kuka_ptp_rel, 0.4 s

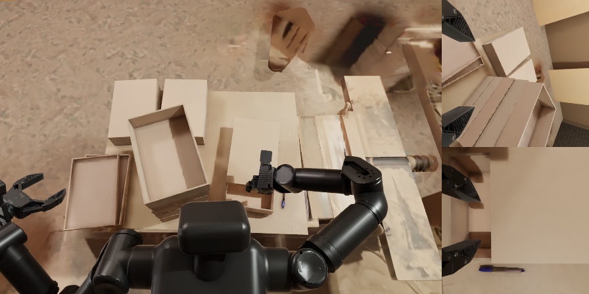R joints 90 -128 -54 -118 -147 5 -55, 326 -182 122, 4 0 -100, -13 -99 -1, 67. L joints 28 36 77 -119 11 48 -94, 264 550 427, 71 -41 -57, -49 -87 2, 103. Camera 1 -33 1341, 40 2 -91, 2 -100 -1

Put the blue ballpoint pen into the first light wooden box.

R: PTP_REL {A1 -1.27, A2 4.59, A3 1.56, A4 -3.17, A5 4.78, A6 0.02, A7 0.04}
R: GRIP(53.2)
